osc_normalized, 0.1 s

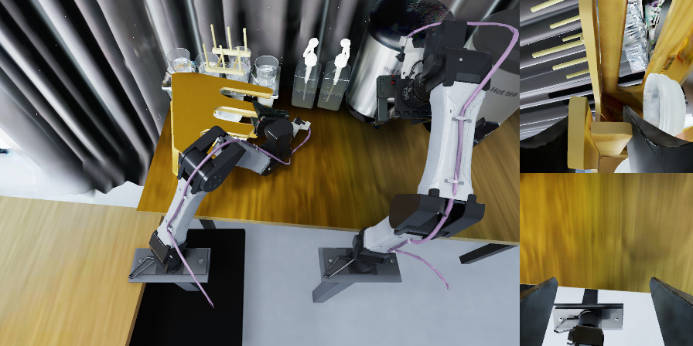R 274 -321 311, 50 -2 -87, 0 -100 2, 87. L 461 31 152, 96 26 -2, -9 28 -96, 37. Camera -198 7 861, 50 1 -86, 0 -100 -1

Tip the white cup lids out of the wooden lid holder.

[0.000, 0.000, 0.000, 0.000, 0.000, 0.000, -1.00, -0.001, 0.020, 0.012, 0.032, 0.028, 0.002, 1.00]
